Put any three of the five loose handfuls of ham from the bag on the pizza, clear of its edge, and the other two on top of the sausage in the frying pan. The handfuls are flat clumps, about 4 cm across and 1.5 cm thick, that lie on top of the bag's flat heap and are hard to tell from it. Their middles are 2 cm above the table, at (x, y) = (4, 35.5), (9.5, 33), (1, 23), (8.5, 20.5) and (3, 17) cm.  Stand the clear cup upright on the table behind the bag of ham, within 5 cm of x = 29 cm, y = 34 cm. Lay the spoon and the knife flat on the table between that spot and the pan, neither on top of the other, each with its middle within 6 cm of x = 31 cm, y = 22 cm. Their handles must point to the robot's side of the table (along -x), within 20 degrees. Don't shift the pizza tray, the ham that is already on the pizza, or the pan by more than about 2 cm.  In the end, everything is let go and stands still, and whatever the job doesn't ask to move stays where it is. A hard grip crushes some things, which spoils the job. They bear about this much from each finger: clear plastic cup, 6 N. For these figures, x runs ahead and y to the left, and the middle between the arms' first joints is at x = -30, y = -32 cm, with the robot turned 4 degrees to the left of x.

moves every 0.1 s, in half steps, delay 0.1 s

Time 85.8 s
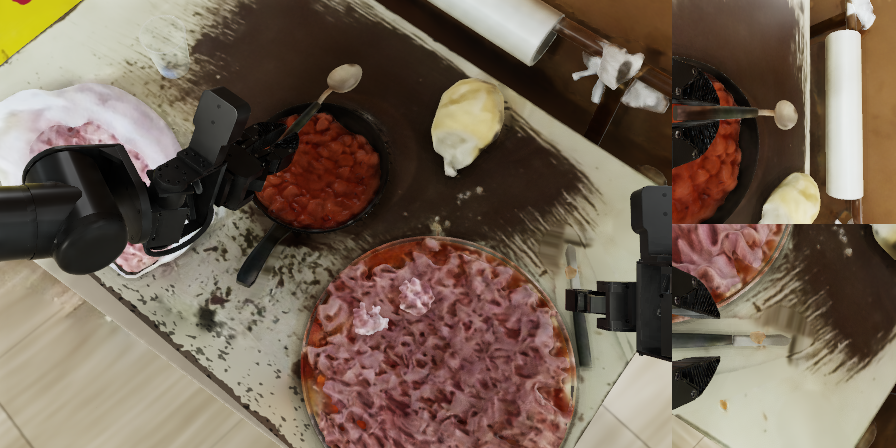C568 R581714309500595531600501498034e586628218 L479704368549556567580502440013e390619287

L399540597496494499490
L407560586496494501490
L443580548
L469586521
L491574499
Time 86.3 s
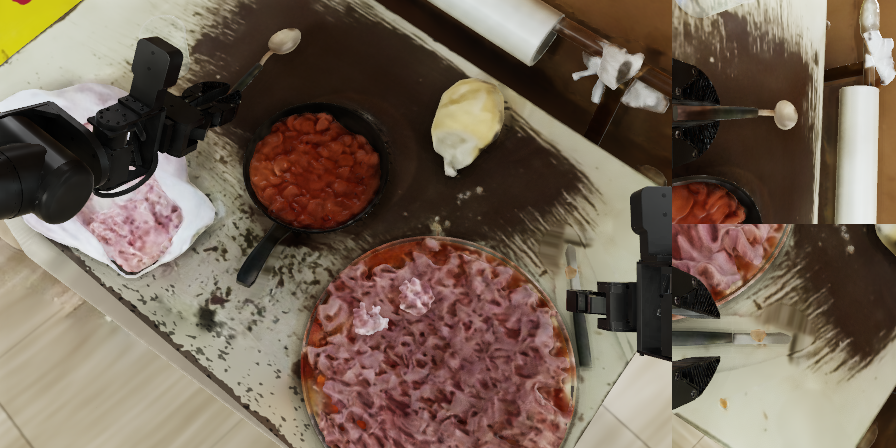C568 R582714309500595531600501499034e586628218 L459715388547557567582499443013e394622290

L492552494
L497526497
L501512496
L501508496
L501508496
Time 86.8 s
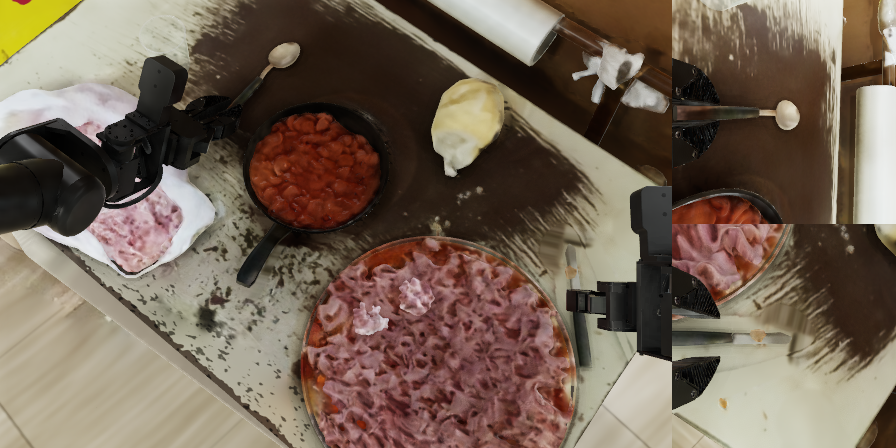C568 R582714310500595531600501499034e586628218 L458723388547558567582500443013e399627292

L501508496
L500508494
L501506496
L499504496
L499504496
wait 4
L500500500498500501518
L500500500498500501518
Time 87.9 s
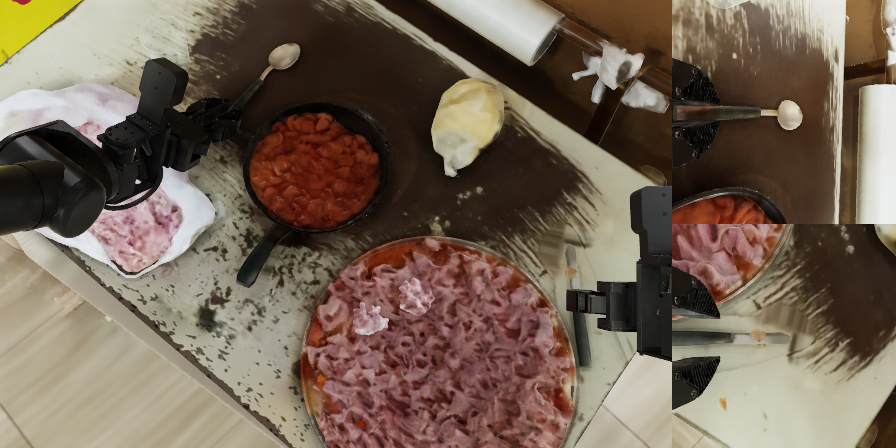C568 R582714310500595531600501499034e586628218 L458724388547558567582500443014e399627292

L500500500500500500515
L500500500500500500507
hold
hold
hold
